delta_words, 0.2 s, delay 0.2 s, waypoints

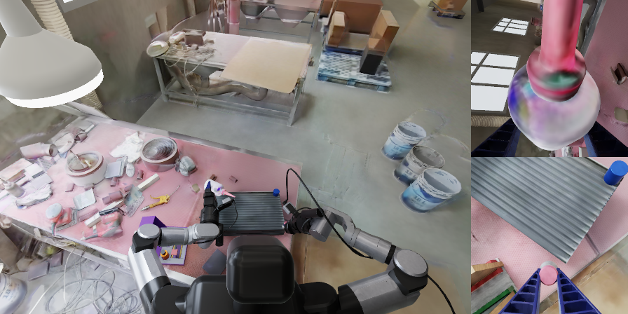R 271 1018 463, -33 85 42, 79 0 62, 20. L -110 974 649, 1 10 100, 15 98 -10, 64. Camera 1234, 1 75 66, 100 -2 0

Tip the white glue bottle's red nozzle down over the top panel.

R right 0 tipaway 0 close 15 L right 38 up 9 away 4 tipaway 4 cw 7 tipleft 16 close 19
